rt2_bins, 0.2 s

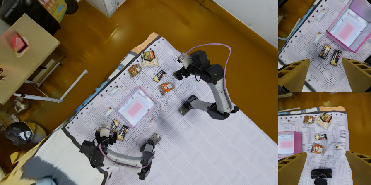R 273 -280 321, 49 -2 -87, -3 -100 1, 94. L 314 342 239, 31 -30 -90, -74 -67 -3, 80. Camera 281 84 1085, 9 -8 -99, -70 -71 0

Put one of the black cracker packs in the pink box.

0 128 128 128 128 128 128 0 131 135 118 133 122 101 44
